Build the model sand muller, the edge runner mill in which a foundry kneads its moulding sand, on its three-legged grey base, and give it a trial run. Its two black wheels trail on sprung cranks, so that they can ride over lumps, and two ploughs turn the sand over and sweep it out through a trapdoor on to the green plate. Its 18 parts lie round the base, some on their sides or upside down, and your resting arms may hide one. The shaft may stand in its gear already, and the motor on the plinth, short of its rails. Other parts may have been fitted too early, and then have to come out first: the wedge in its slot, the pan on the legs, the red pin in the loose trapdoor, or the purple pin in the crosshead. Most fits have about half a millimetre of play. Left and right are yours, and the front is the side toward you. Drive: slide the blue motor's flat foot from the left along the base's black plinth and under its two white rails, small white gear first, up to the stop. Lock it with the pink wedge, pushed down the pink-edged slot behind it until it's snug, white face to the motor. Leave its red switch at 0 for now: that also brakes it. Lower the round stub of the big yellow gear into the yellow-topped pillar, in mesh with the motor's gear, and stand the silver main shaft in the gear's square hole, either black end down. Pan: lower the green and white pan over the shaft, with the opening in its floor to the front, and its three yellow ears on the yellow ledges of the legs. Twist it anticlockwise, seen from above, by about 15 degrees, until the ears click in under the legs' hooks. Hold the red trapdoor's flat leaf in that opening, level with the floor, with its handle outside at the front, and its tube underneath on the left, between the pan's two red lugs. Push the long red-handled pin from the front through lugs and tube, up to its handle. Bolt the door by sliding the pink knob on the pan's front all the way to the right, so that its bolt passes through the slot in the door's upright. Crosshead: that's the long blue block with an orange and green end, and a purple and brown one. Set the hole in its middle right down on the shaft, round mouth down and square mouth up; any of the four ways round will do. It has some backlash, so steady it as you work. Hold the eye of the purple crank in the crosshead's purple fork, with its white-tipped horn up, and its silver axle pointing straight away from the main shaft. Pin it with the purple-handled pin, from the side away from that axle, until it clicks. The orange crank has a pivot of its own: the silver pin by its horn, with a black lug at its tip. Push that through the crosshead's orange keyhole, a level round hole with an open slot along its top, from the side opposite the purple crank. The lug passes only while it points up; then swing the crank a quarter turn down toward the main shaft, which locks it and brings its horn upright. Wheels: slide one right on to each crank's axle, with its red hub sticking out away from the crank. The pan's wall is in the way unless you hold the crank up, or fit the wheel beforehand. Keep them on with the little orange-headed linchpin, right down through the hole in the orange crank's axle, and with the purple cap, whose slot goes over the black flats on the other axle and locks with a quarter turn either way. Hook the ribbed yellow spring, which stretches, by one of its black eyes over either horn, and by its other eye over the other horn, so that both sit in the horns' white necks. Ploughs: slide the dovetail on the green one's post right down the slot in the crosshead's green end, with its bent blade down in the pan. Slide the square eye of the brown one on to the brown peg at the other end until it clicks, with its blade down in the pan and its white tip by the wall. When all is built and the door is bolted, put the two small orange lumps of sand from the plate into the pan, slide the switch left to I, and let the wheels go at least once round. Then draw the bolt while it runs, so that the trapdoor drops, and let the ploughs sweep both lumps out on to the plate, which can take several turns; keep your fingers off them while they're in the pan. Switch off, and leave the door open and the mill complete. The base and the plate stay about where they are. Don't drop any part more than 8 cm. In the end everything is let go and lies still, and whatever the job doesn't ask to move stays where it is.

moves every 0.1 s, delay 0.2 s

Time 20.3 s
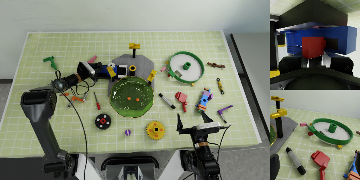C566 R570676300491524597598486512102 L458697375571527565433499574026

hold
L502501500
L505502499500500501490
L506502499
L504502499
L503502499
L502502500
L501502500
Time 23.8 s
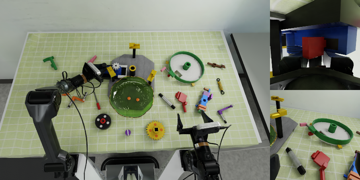C566 R570676300491524597598486512102 L465698374571526566432500573026

L508499500
L509499499
L509499499
L507499499
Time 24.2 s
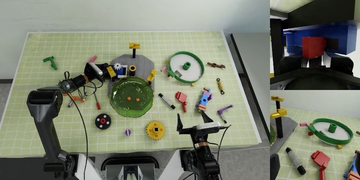C566 R570676300491524597598486512102 L468698374571526566432500573026

L508499499
L509498499500501501490
L508498499
L508498498501502501490
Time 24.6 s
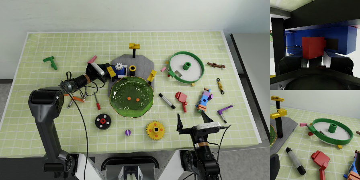C566 R570676300491524597598486512102 L470698374571526566432500573026

L509497497
L509497497
L511497496501503500490
L511496495501504500490
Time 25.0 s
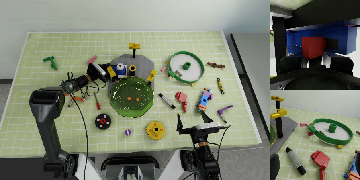C566 R570676300491524597598486512102 L471698374571526565432500574026

L511496495501504500490
L510496495501504500490
L510496495501504500490
L510496495501504500490
L510496495501504500490
L510496495501504500490
L510496495501504500490
L509496496501504499490
L508496496501503499490
L508496496
L507497497
